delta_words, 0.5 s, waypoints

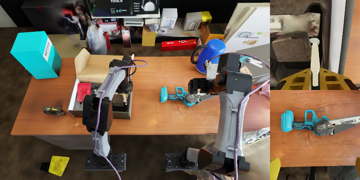R 292 618 358, 0 89 45, 100 2 -2, 93. L -78 793 431, -1 100 1, 100 2 -9, 6. Camera 923, -2 87 49, 100 2 0

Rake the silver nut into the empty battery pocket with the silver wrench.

R right 0 L right 6 up 2 away 2 tipright 1 close 6
